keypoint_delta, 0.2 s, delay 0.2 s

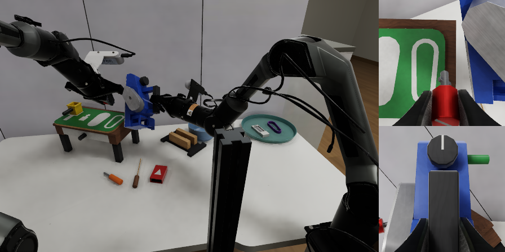R -103 282 652, -81 -4 58, 45 59 67, 20. L -244 267 615, 17 78 60, 97 -3 -23, 18. Camera 498, 0 50 87, 100 0 0

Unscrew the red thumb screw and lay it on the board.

R500500500509511514491488487 L481547507440458558476451543
